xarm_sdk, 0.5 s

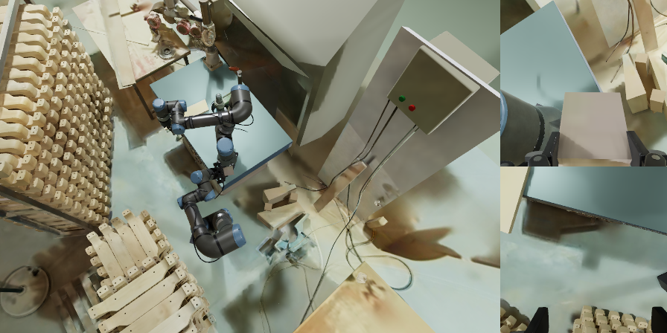R 381 -281 405, 0 0 -100, -90 43 0, 88. L -48 -120 300, -40 -53 -75, -44 83 -36, 61. Camera -404 615 2233, 10 -39 -92, -97 -24 0
right.set_servo_cartesian([380.8, -280.7, 404.8, 179.9, 0.0, -115.6])
right.set_gripper_position(850)
left.set_servo_cartesian([-48.0, -119.5, 299.5, -154.4, -34.1, -167.2])
left.set_gripper_position(588)

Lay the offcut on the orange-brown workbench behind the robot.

right.set_servo_cartesian([380.9, -280.7, 404.8, 179.9, 0.0, -115.6])
left.set_servo_cartesian([-266.7, -74.9, 299.3, -168.8, -51.3, -169.7])
left.set_gripper_position(196)
